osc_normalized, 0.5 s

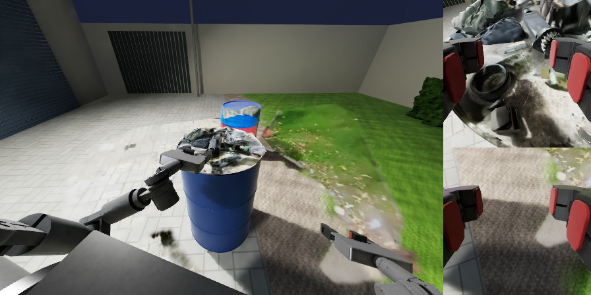R 705 -416 657, 75 -2 -67, -1 -100 2, 106. L 794 379 923, 91 13 -40, 6 -98 -20, 106. Base. Head 18 33. Camera 127 16 1430, 80 26 -54, 31 -95 0

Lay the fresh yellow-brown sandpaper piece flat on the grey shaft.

[0.000, 0.000, 0.000, 0.000, 0.000, 0.000, -1.00, 0.018, -0.324, -0.038, -0.234, -0.369, -0.255, -1.00, 0.000, 0.000, 0.004, 0.000, 0.000]
